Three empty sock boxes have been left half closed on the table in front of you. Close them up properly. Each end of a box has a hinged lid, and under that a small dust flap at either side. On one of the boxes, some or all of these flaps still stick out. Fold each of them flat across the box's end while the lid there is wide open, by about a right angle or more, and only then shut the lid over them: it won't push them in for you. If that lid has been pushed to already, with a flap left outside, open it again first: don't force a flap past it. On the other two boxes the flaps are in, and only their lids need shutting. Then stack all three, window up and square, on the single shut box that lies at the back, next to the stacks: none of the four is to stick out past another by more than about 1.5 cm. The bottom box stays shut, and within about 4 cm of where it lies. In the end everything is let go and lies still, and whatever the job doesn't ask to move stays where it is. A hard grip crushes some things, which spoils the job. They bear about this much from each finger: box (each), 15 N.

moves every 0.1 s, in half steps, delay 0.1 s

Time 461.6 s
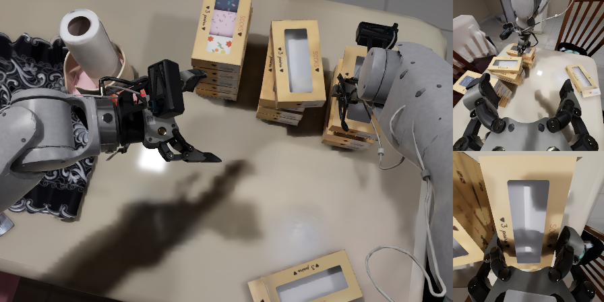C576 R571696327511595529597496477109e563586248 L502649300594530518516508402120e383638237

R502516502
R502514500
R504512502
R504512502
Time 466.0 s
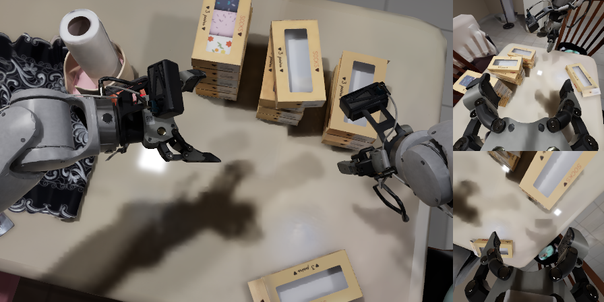C576 R566680290491595530590495544120e572554228 L502649300594530518516508402120e383638236

R484504439500464500500e522486476
R478506442500464502500
R480508442498464502500
R480512444500464502500
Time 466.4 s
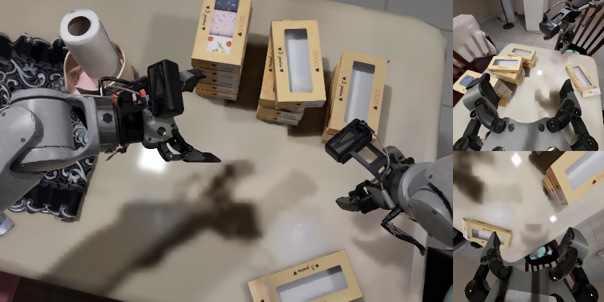C576 R562681278482595526574495567120e575552224 L502649300594530518516508402120e383638236

R482514446500464504500e523500490
R480516444498464504500e525504491
R479518448500464504500
R478520446500464502500
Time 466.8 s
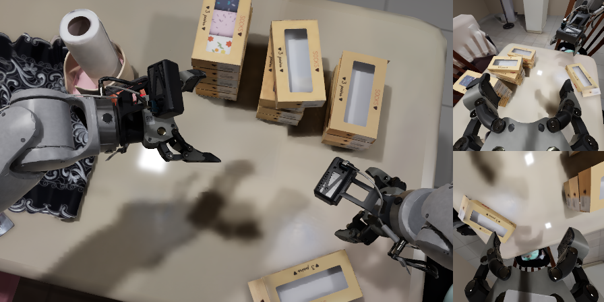C576 R557684267474594520552496585120e577552223 L502649300594530518516508402120e383638236

R480520446498464502500
R478520446498464502500
R479520448498464502500e517512504
R478522446498464502500e519514504
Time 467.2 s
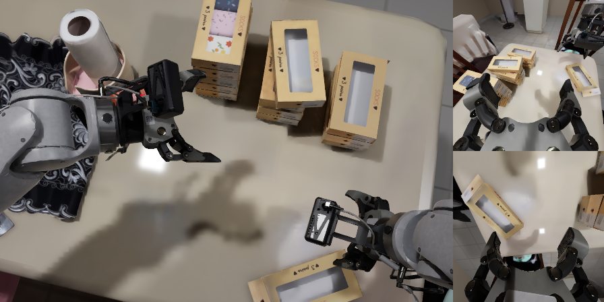C576 R553687256469594512527497596120e579553224 L502649300594530518516508402120e383638236

R477520448500464504500
R476520446500464504500
R478520446498464504500
R481518450498466502500
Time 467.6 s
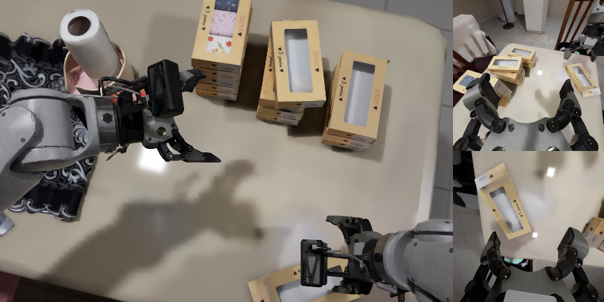C576 R548692244464593502497497600120e580556226 L502649300594530518516508402120e383638236

R484516457500472502500
R486514465500478502500
R492508479498488500500
R494506484498488500500e506506503
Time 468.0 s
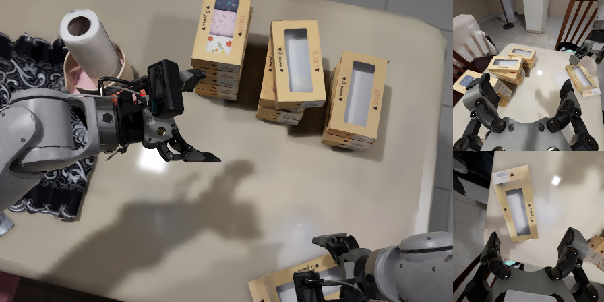C576 R546694239463593497485497599120e579558228 L502649300594530518516508402120e383638236

R492506483500486502500e506508503
R492506485500490502500
R492506485500492500500
R495506486500492500500
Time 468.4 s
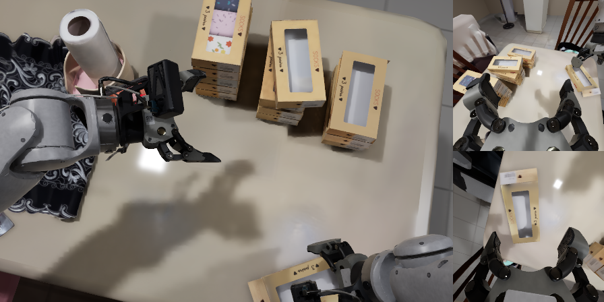C576 R545695236463593495477496597120e579559229 L502649300594530518516508402120e383638236

R495504486498490500500
R495504488500490502500
R495504488500492502500
R497504492
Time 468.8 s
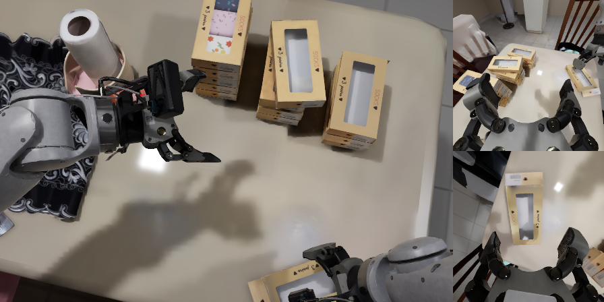C576 R544695234463592492471496596120e578559230 L502649300594530518516508402120e383638236

R500502496
hold
hold
R500528498
R499556494
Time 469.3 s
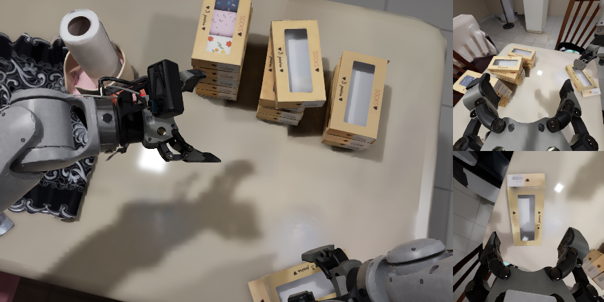C576 R543697233462592492471496596120e579562232 L502649300594530518516508402120e383638236

R499568490
R499560490
R499544494
R500536498
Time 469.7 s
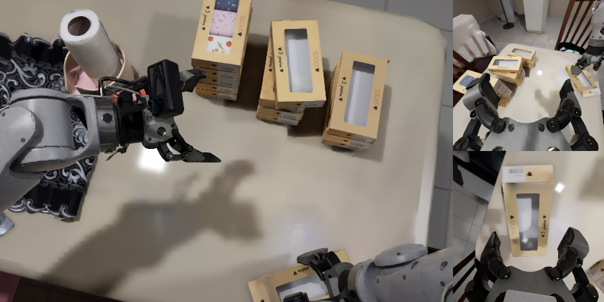C576 R543709232463592492471497596120e580572238 L502649300594530518516508402120e383638236

R500532500
R500528500e513530507
R500516500e512518503
R498514502
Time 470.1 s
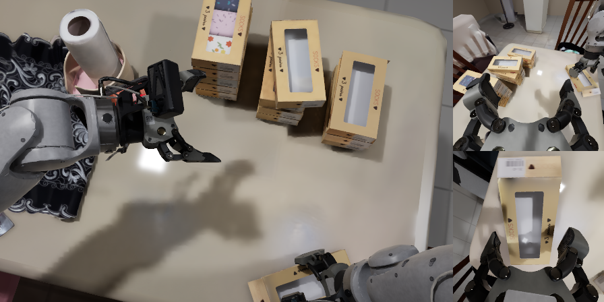C576 R543714232463592492470497595120e581578240 L502649300594530518516508402120e383638236

R500514502
R502514502
R500514502
R500514502
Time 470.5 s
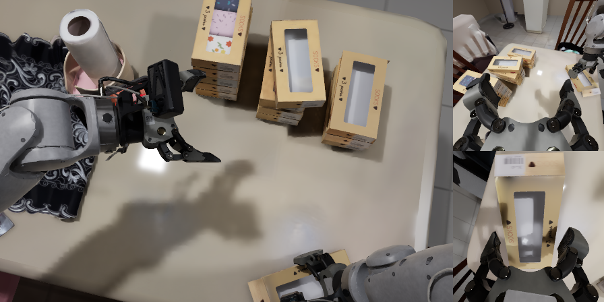C576 R543716232463592492471497596120e581580240 L502649300594530518516508402120e383638236

R500514502
R502512502
R500506502500498498495
R500502504500498498495
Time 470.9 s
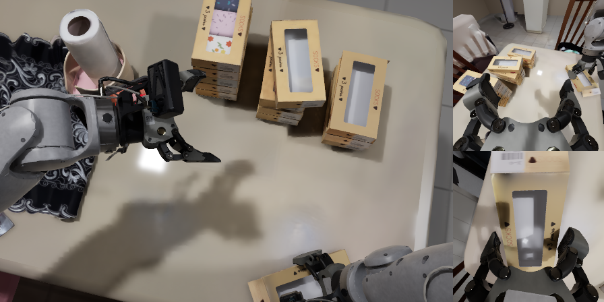C576 R543718231463592491470497595119e581582241 L502649300594530518516508402120e383638236

R500502504500500500492
R502502504502500500492
R502500502500500500492
R502500500500500500492
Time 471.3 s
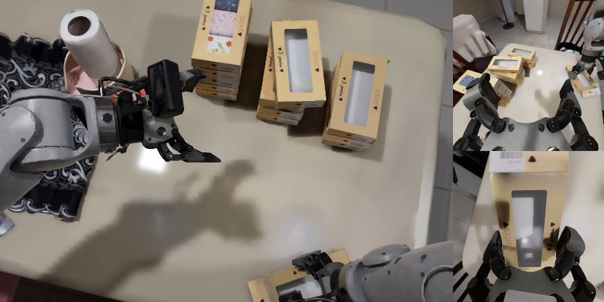C576 R543718232463593492470497595109e581582241 L502649300594530518516508402120e383638236

R502500500500500500492
R502500500500500500492
R502500500500500500495
R500500500500500500506
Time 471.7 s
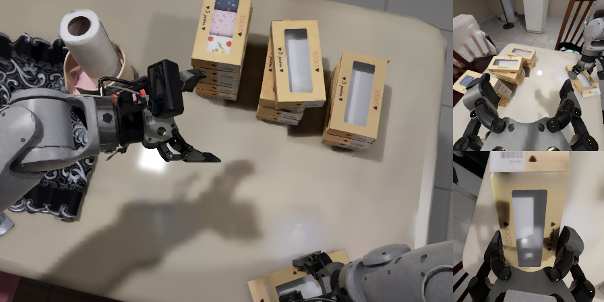C576 R543718232463592491470497595108e581582241 L502649300594530518516508402120e383638237

hold
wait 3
R500472504 L514500499
R501442508 L526498497
R499438512 L528496497
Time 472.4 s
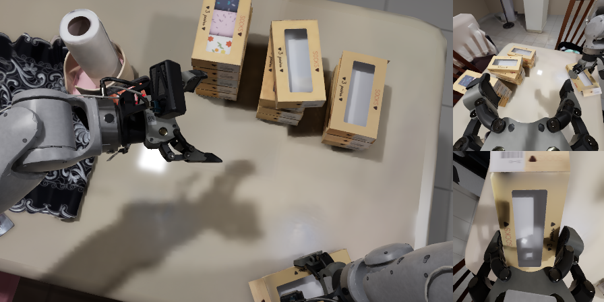C576 R544712233463593491470497595108e581576239 L504650300593531518517508402120e385639238

R498440522500504502500 L530496497
R497436532500506504500 L532496497
R497444534502504504500e518456464 L530496495
R497454545501510508500e527472467 L526496497
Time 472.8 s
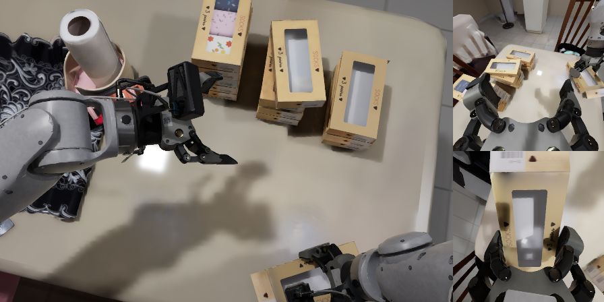C576 R544702237462592492472497596108e582567234 L509649299594530518516508402120e388641239

R496456557499516514500 L528496497
R499456568499518514500 L530496499
R499456568499516512500 L530496497
R497458571499516512500 L528496497
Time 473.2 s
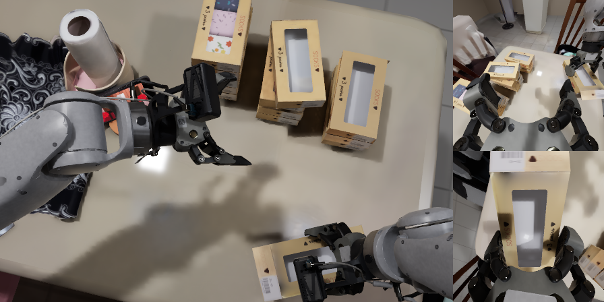C576 R543693248453588494484498599108e586564229 L514649298594530518516508402120e392644241

R497458571499516514500 L528496497
R499472546501510508500e521504488 L520498500
R499474546501510508500e521504488 L510498501e512510499
R496464557497514512500
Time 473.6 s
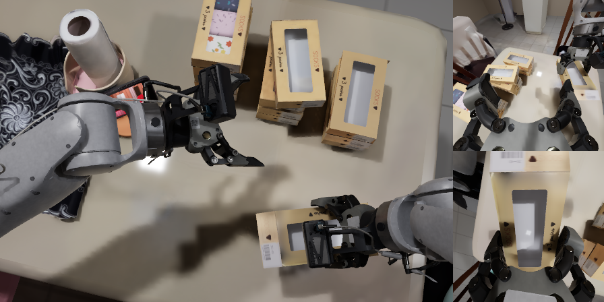C576 R543686260445584498494499600108e589563226 L518649298594530518516508402120e395645243

R499462566499516512500
R498474544501510508500
R497478534501508508500
R495478535499508508500
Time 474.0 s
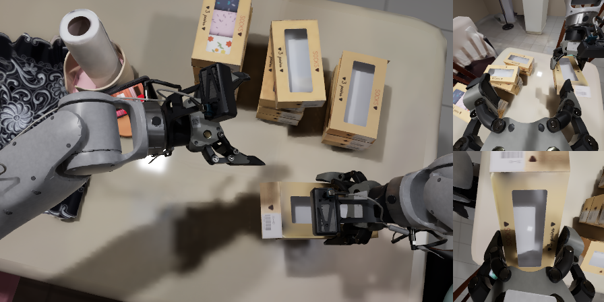C576 R543681268441581501501500600108e590564226 L518649298594530518516508402120e395646242

R497478534499508506500
R497482526499506506500e512508497
R496486521501504506500e514508495
R498490518500504504500
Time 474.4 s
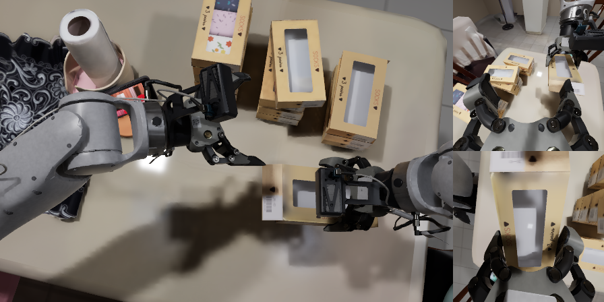C576 R543677273438578503506500600108e591564225 L518649298594530518516508402120e395646242

R497490514500504504500
R495490515
R495492513500502504500
R495492513498502504500
